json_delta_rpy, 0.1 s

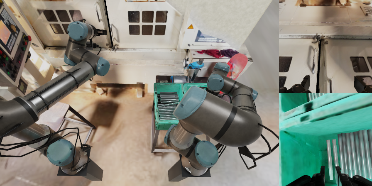R 272 -428 96, -43 10 -90, 89 -10 -44, 23. L 639 240 397, 78 0 -63, 0 100 1, 87. Camera -192 -21 1044, 54 0 -84, 1 -100 1

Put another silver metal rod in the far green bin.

{"right": {"position": {"x": 9.0, "y": -0.1, "z": 22.5}, "grip": 0.40}}
